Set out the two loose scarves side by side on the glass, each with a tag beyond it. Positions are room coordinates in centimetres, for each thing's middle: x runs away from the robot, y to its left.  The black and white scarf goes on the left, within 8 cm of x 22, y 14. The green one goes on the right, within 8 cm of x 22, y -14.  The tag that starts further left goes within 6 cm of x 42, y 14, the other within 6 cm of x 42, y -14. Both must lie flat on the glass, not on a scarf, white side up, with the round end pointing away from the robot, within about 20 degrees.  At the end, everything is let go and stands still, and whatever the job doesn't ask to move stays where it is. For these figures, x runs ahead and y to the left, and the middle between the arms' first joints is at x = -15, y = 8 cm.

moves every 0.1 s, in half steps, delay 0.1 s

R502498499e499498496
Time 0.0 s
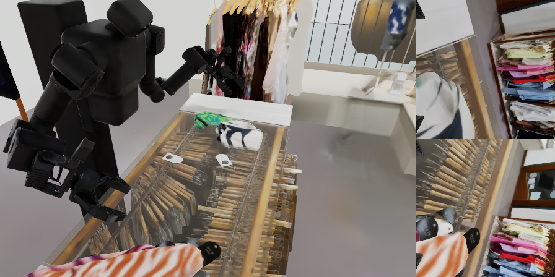C532 R450653402582557506510496401103e354635467 L542655600562556446435499424104e434650598

R506496498496494501500e492492484
R511492496491488503500e485484467
R515490495487484506500e479474450
R523488499485478507500e474464437
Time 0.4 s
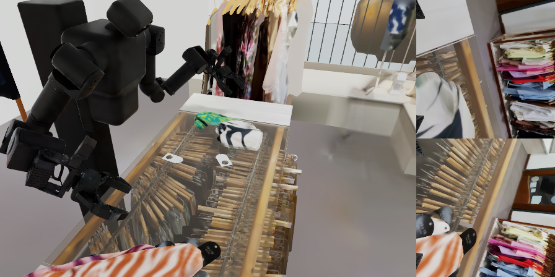C532 R453651401580559508517491402103e351632461 L542655600562556446435499424104e434650598

R528488503484474508500e474452422
R534490507484470510500e479442412
R539492516485464511500e486432401
R545496527485462511500e494424396
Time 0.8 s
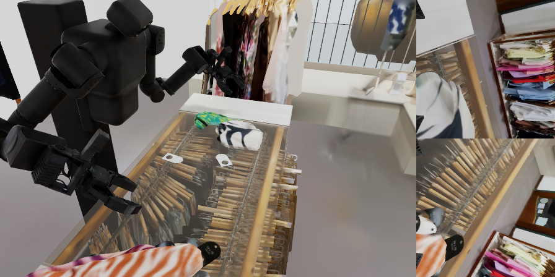C532 R459648402576563517535482408103e348623447 L542655600562556446435499424104e434650598

R547502539487460511500e505418397
R549508551489458512500e520412398
R548514560492458513500e535410399
R545520571494458513500e550412405
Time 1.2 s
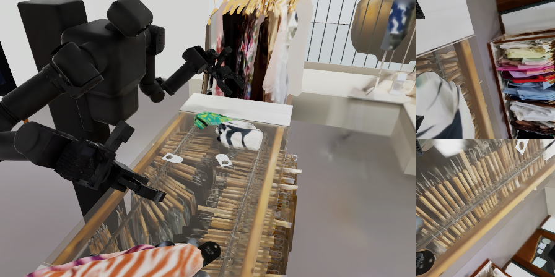C532 R471647413563570533563478426103e352605424 L542655600562556446435499424104e434650598

R540528581498458513500e563414413
R534534588503460514500e575420422
R527538592503462514500e585430433
R520540595505464513500e589438444
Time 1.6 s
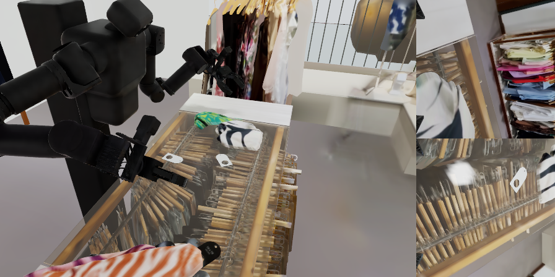C532 R480652430546574549583484447103e366589409 L542655600562556446435499424104e434650598

R513538593506468513500e592448454
R508538586506472513500e590458465
R504536581506476513500e585470475
R499532572508480510500e575478483
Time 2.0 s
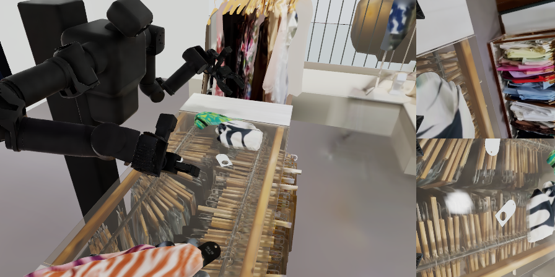C532 R483658448529575560593493464103e382580401 L542655600562556446435499424104e434650598

R495528561507484508500e560486490
R497520541504490507500e544488493
R501508523501494504500e528492497
R503502508e512498498
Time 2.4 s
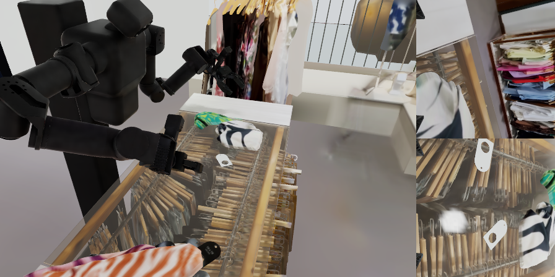C532 R482662458521573565596498471103e392578399 L542655600562556446435499424104e434650598

hold
hold
hold
hold
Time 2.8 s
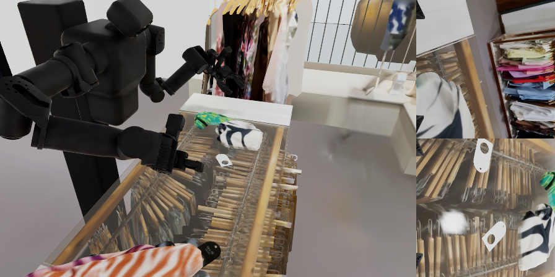C532 R482662458520573565596498472103e394577399 L542655600562556446435499424104e434650598

R502502499e506498500
R508508499496496501500e521496499
R519514500494492502500e544490498
R525524504491488505500e568488500
R530532507490484508500e588486504
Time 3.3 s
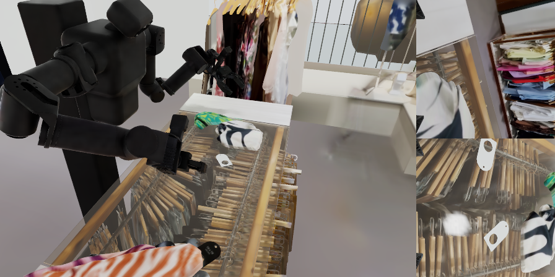C532 R485665458516576563597499476103e402576399 L542655600562556446435499424104e434650598

R541536516490480508500e603486511
R549538526487478506500e617488521
R553540539487476505500e623492532
R558540554487474505500e625498546
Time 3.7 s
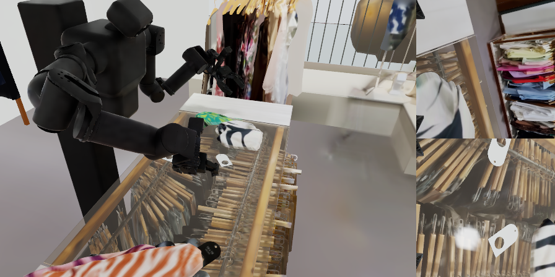C532 R493671462505581558599502489103e420574402 L542655600562556446435499424104e434650598

R561542568488474502500e626504561
R559540586490472501500e622510573
R554538596492472501500e612514582
R546534609496472499500e602518588
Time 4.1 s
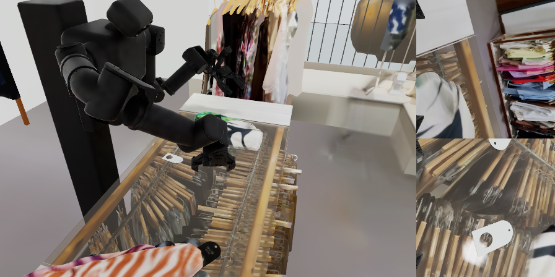C532 R506678476494585552600503507103e445575414 L542655600562556446435499424104e434650598

R539530614497474497500e586520591
R530526612497478497500e572520587
R521520605499480498500e557520580
R514514590499482498500e542518568
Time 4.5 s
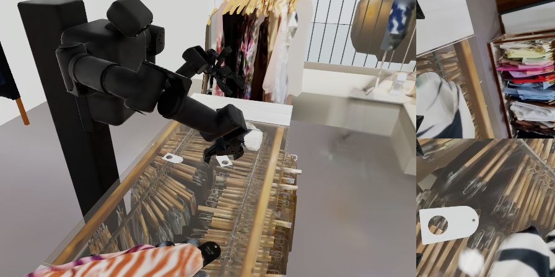C532 R514684502486586548597501526103e462579432 L542655600562556446435499424104e434650598

R508512567499488498500e528512552
R503506541499494498500e515506531
R503504514e506502511
hold
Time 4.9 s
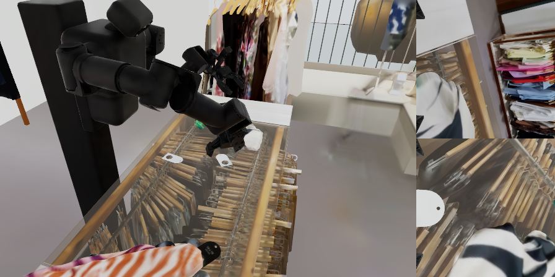C532 R515685511484587547595500531103e467581441 L542655600562556446435499424104e434650598

hold
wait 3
R501504496500500500493
R502506493500500500493
R502506493500500500486
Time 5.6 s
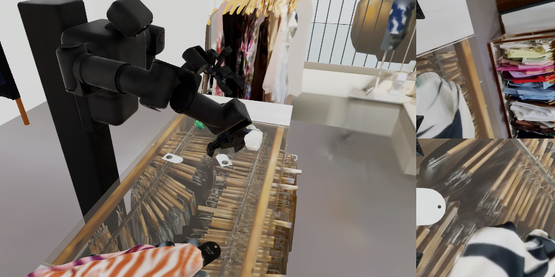C532 R516686511485587547595500531099e467581441 L542655600562556446435499424104e434650598

R500506494501500502486
R500506494501502502486e492518490
R503506495500502500486e492520490
R501504497503502501486
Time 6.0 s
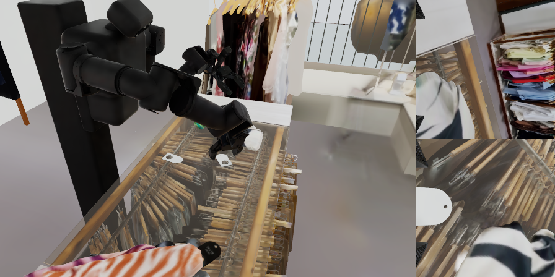C532 R516687509485587547595500530081e466583440 L542655600562556446435499424104e434650598

R501504497503500501488
R503506495502502499493
R501504496
R499506498
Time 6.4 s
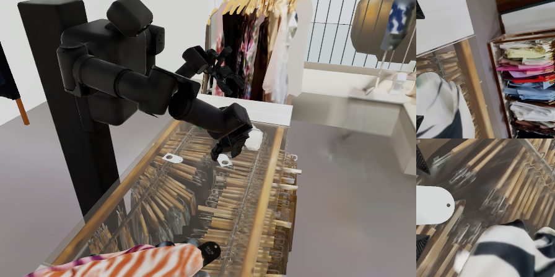C532 R517688508486587548596500529070e466585440 L542655600562556446435499424104e434650598

R498508501
R498508501
R498508501e495520497
R500510500e495522497
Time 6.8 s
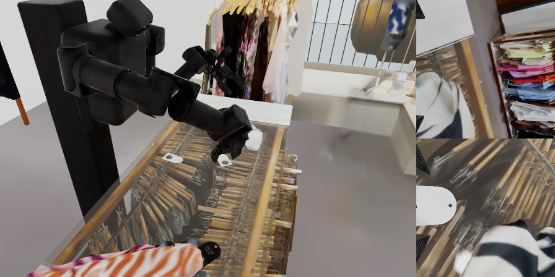C532 R517689508485587548596500530070e466586439 L542655600562556446435499424104e434650598

R499508503
R500500500
R500500500
hold
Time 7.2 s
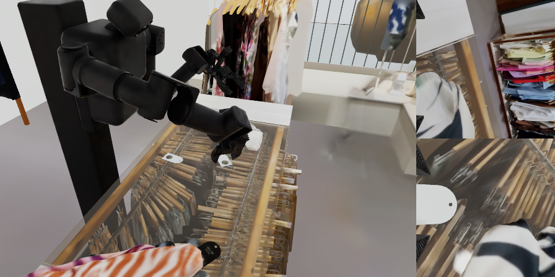C532 R517690508486586548596500529070e465588439 L542655600562556446435499424104e434650598

hold
R498498501500500500493
R498494501500500500493
R500494500500500500486
R502496499500500500486
R502496499500500500486
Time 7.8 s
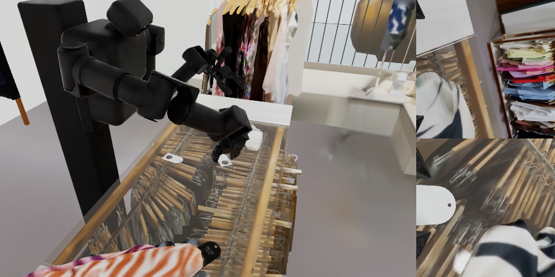C532 R517689509485586548596500529060e465588439 L542655600562556446435499424104e434650598

R501498497500500500486
R501500497499500498489
R501502497499500498493e496506493
R501480496500500500495e494494487
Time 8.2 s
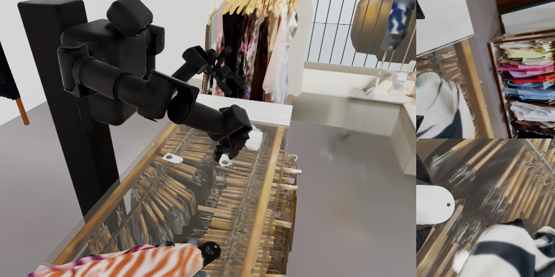C532 R517689509486587548595499530048e465587438 L542655600562556446435499424104e434650598

R497458499501502502495
R503446501499500498495
R507448502499498498505
R504470501
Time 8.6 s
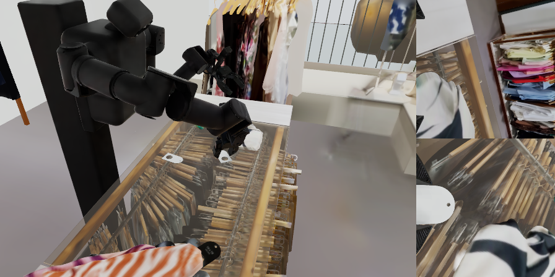C532 R516681508485586548596501529048e464584436 L542655600562556446435499424104e434650598

R504486501
R502494499
R502494499
R502496499
R502496499
R502496499
hold
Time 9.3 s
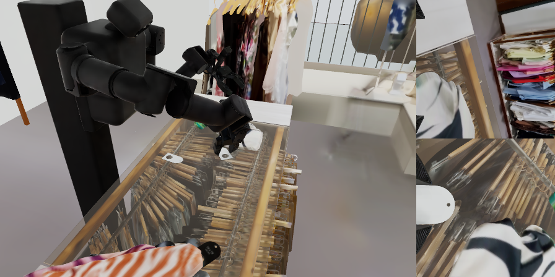C532 R517680508485586548596500530048e464582436 L542655600562556446435499424104e434650598

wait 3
R503498503502502499500e499500498
R510496516506506498500e500500500
R521490531511512496500e501502502
R530486545515518495500e501504504
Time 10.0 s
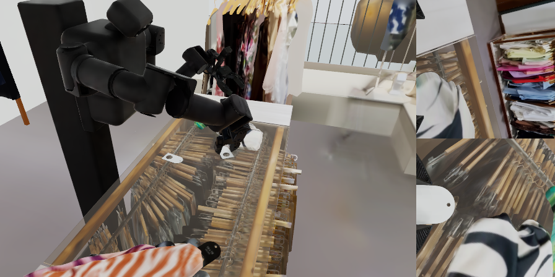C532 R519678511489585552597497525048e464582436 L542655600562556446435499424104e434650598

R540480556521524493500e502504506
R547476564525528494500e504506507
R555472564525534494500e505508509
R566470558526540495500e505510509
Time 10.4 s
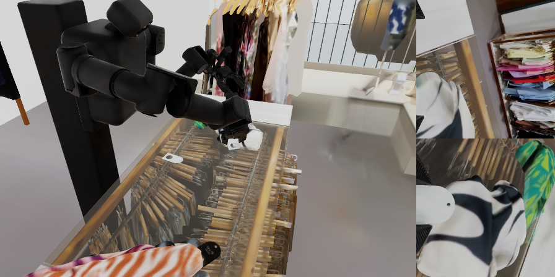C532 R529673522504576565599490506048e465583437 L542655600562556446435499424104e434650598

R574466551526544495500e506510511
R581468540526550495500e506510511
R585470526525554500500e504510511
R582478510522556503500e505510513
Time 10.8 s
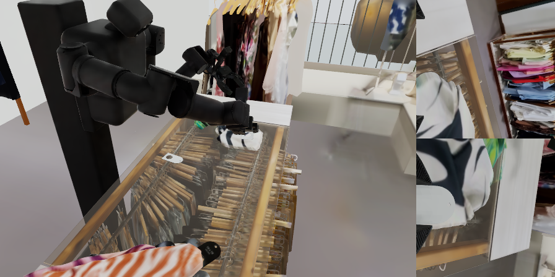C532 R548664531535560572593490464048e466584439 L542655600562556446435499424104e434650598

R580486494518560504500e505510513
R575498479515560508500e505510513
R561510469513560513500e505512515
R548522454508560516500e505512513
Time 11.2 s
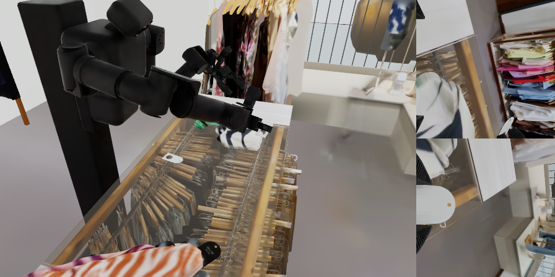C532 R565662526562555556567501425048e467586441 L542655600562556446435499424104e434650598

R532534445504560518500e505512513
R515542444501556521500e505510513
R497550446500552523500e505510513
R483552444496548527500e505510513
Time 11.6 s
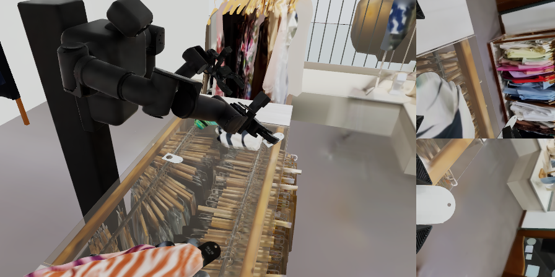C532 R570670513571565527528509404048e467588444 L542655600562556446435499424104e434650598

R469552447494544527500e504510511
R461548454494540525500e503510509
R455546460494534525500e503510509
R452540470494528525500e503508509
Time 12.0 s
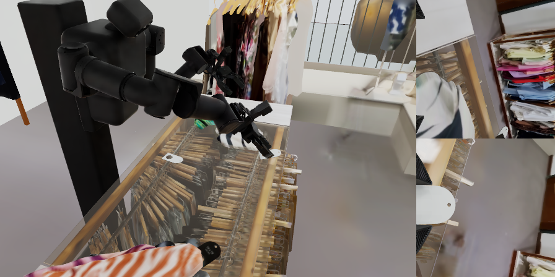C532 R563680501562579503497507400048e468589446 L542655600562556446435499424104e434650598

R453534474493522522500e503506509
R462526481493518517500e503506508
R470520487496512514500e502506506
R480514496499506509500e501504504
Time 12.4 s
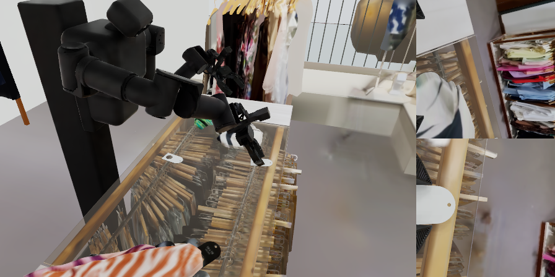C532 R555685497550586492483501401048e468590447 L542655600562556446435499424104e434650598

R492506496e501504502
R497504499
R497504499
R497504499
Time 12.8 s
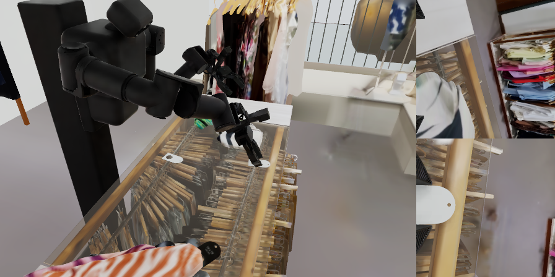C532 R554685497549587491482500402048e468590447 L542655600562556446435499424104e434650598

R497504499
R497504499
hold
hold
hold
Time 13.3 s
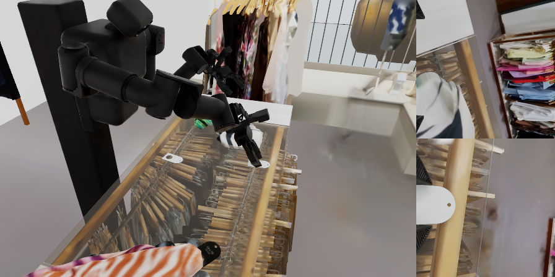C532 R553685497549587491482500402048e468591447 L542655600562556446435499424104e434650598

hold
R502506499499502498500
R502514499
R498516501
R499514503
R501506502500500500516
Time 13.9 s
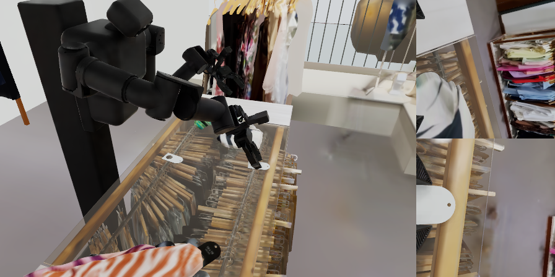C532 R554688496549586490481500402048e468592447 L542655600562556446435499424104e434650598

R499502503500500500516e497512499
R501500502500500500512e497512499
R499502503501500502505
hold
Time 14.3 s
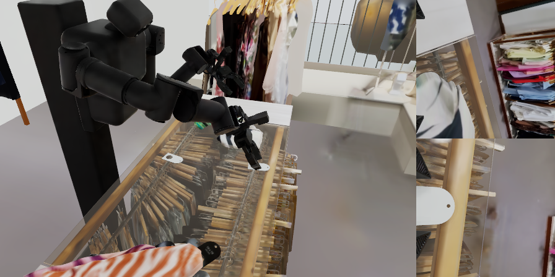C532 R554688496549587490481500402063e468593448 L542655600562556446435499424104e434650598

hold
hold
R501478502
R501456502
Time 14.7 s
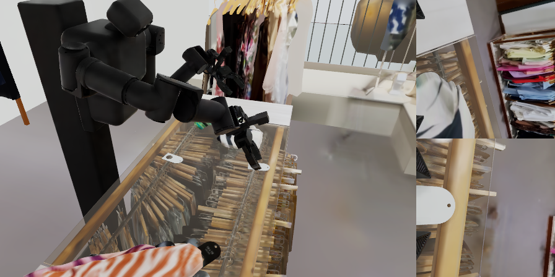C532 R553688496549587490481499402063e468592447 L542655600562556446435499424104e434650598

R504424501501500497506
R504408499501500497506
R504438501501500497505
R506474500
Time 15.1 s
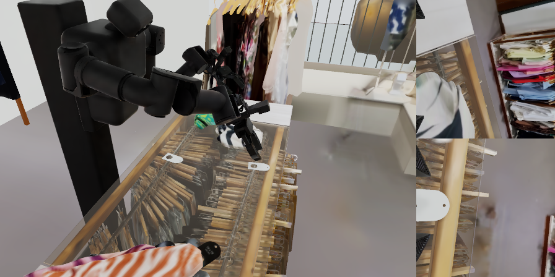C532 R554673497550586491481500402069e468587444 L542655600562556446435499424104e434650598

hold
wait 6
R493502504e500500500
R480508517503500501500e499502498
R458518531505502503500e497506497
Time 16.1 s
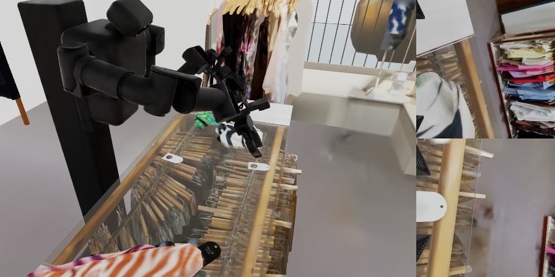C532 R552674498549586491481501402069e467586443 L542655600562556446435499424104e434650598

R434526541508504504500e496510493
R405538551509506508500e493514492
R381542553510508511500e493518492
R359544550512508517500e492518490
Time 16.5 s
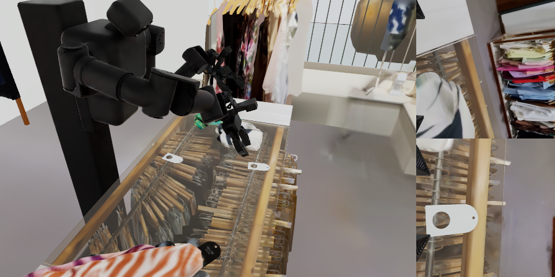C532 R536679507546589494475506403069e466588441 L542655600562556446435499424104e434650598

R343542541511510520500e489520487
R333538529510512522500e490520489
R319532521509514527500e490520489
R322522505505514528500e490518489
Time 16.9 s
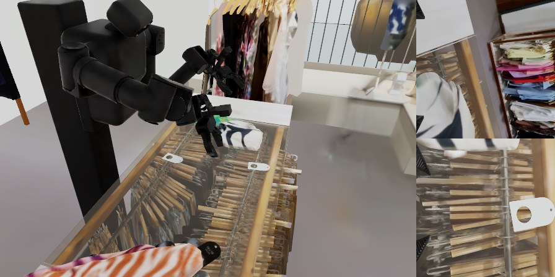C532 R503685513532595497464508407069e465591439 L542655600562556446435499424104e434650598

R330514497503514528500e490518491
R349508490502512525500e490516491
R371502487501510521500e491514492
R401500487500508519500e494510496
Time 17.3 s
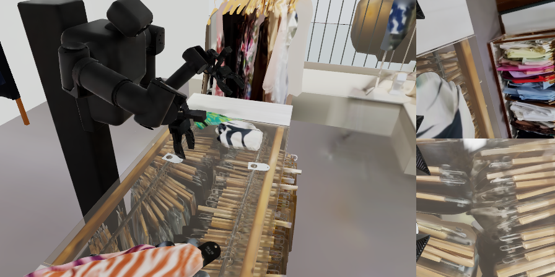C532 R473687511515599496454503411069e463594437 L542655600562556446435499424104e434650598

R440500491500504513500e497506497
R478500497e497504499
R493502498
hold
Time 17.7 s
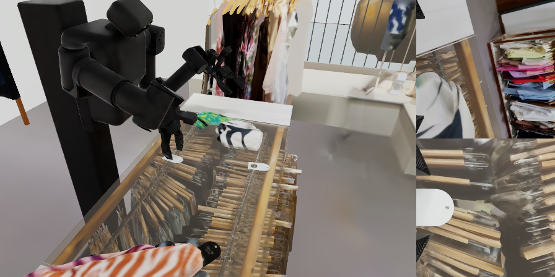C532 R466686510509599495453500412069e462594437 L542655600562556446435499424104e434650598

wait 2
R496504501
R496508501
R496510499
R498508501500502500500
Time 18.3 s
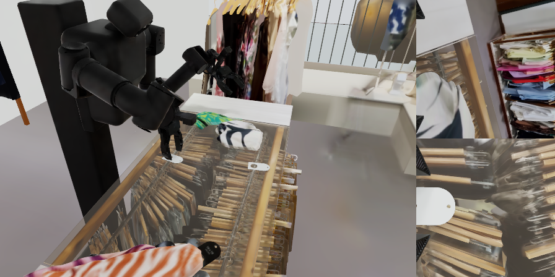C532 R465687510509600495453500412069e462595437 L542655600562556446435499424104e434650598

R500508500e509494514
R498510501e511494513
R501508497499500496500
R501508497
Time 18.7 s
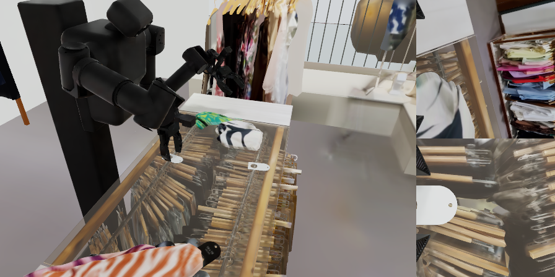C532 R464689510509600495452500412069e463595438 L542655600562556446435499424104e434650598

R500506500500502500500
R501506502
R501508502
R501510502
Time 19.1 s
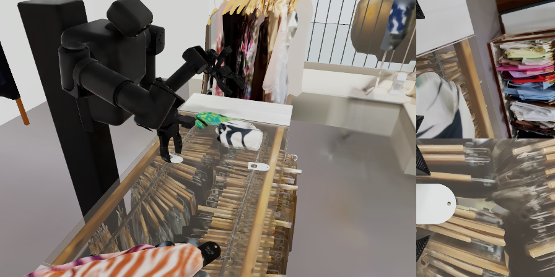C532 R464690510509599495451500413069e463595439 L542655600562556446435499424104e434650598

R500510500
R502510499
R503510501
R500500500
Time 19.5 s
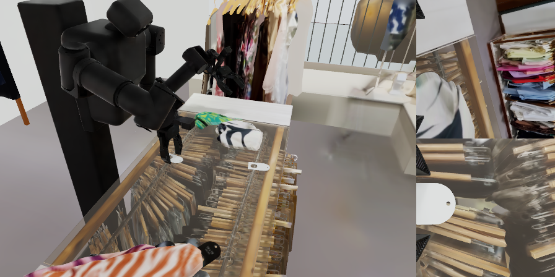C532 R464692510509599495451500413071e463596439 L542655600562556446435499424104e434650598

R500500500
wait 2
R500498500500500500493
R500494500500500500493
R502494499500500500486
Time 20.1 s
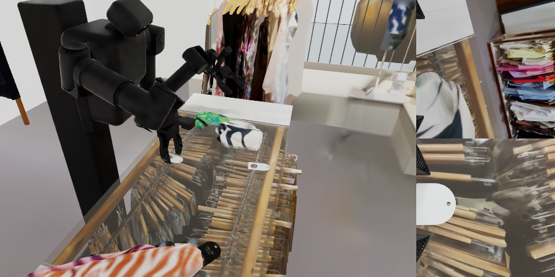C532 R464691510509599495451500413067e463596439 L542655600562556446435499424104e434650598

R502494499500500500486
R504496501500500500486
R503498501500500500486
R504500501499500498488
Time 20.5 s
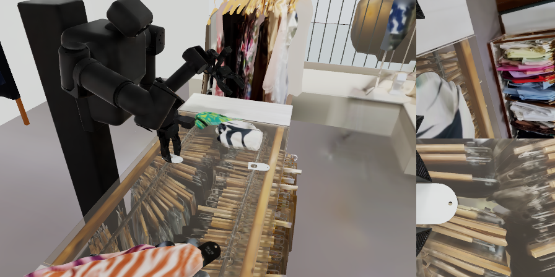C532 R464690510508600495451500413051e463596439 L542655600562556446435499424104e434650598

R504498499499500498492
R502476499500500500494
R502454499500500500494
R507430502501500497494
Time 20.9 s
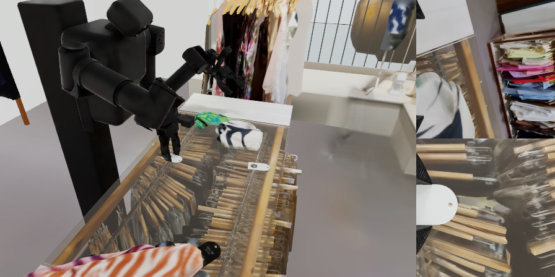C532 R463688510508600495451499413049e463594438 L542655600562556446435499424104e434650598

R507416502501500497504
R507408502e508436493
R510408503e506432494
R514442504
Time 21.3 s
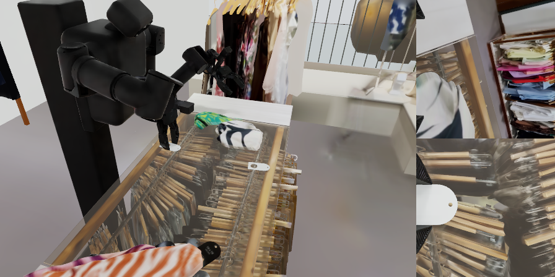C532 R463670509507600495451499413049e464585436 L542655600562556446435499424104e434650598

R510478503
hold
hold
hold
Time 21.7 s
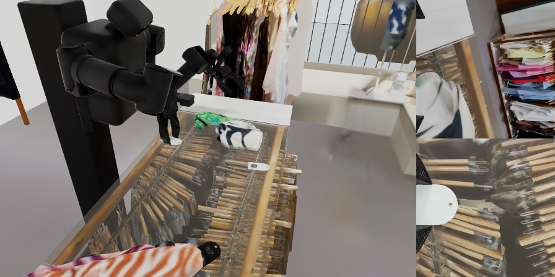C532 R464667510509599495451500413049e464581436 L542655600562556446435499424104e434650598

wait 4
R506502500e499498498
R523508500501498496500e499496496
R551514500501498491500e496494493
R573522492501498489500e494492489
R594528485499496485500e494488487
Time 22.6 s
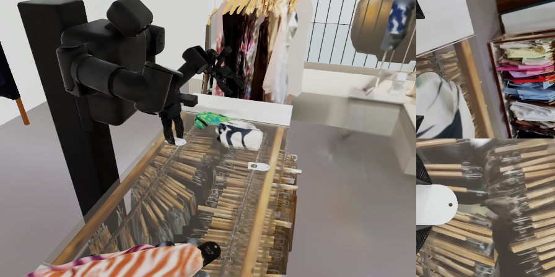C532 R472669510514599497453503412049e464580435 L542655600562556446435499424104e434650598

R609532473499494484500e491486486
R622534461497494484500e490484484
R631534445496494482500e490482482
R634532429494492483500e487480481
